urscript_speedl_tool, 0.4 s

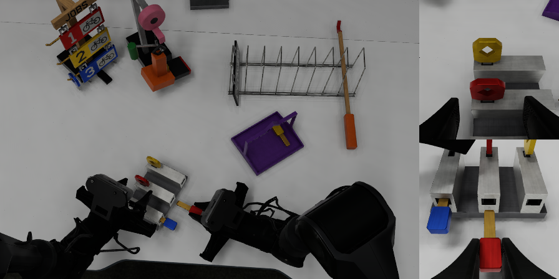R -24 913 237, -75 54 39, 46 0 89, 17. L -148 874 269, 38 57 73, 89 0 -46, 51. Camera 954, 0 92 40, 100 0 0

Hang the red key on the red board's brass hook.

speedl(in_tool([0.000, 0.000, 0.000, 0.00, 0.00, 0.00]), a=5) # right
rq_move(255) # right
speedl(in_tool([0.001, -0.001, 0.002, 0.00, 0.00, 0.00]), a=5) # left
rq_move(121) # left
